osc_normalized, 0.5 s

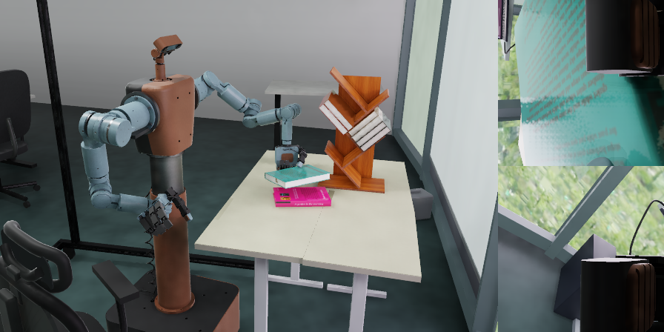R 276 -421 127, 78 1 -62, 0 100 1, 130, tips -78 -47 123, -118 -193 102, -93 -206 98, -14 -82 62, 5 -92 53. L 501 338 77, 57 -82 -3, -31 -19 -93, 22, tips -66 84 96, -74 119 110, -51 130 109, -12 83 62, 8 92 53. Camera 980 -1679 856, -32 88 -34, 94 34 0

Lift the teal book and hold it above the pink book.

[0.001, -0.002, -0.002, 0.000, 0.000, 0.000, -0.73, 0.002, -0.010, -0.003, 0.015, 0.024, 0.018, 0.014, 0.024, 0.018, 0.000, 0.000, 0.000, 0.000, 0.000, 0.000, -0.071, 0.097, 0.001, -0.005, 0.004, -0.143, 0.83, 0.000, 0.000, 0.000, 0.000, 0.000, 0.000, 0.000, 0.000, 0.000, 0.000, 0.000, 0.000, 0.000, 0.000, 0.000]
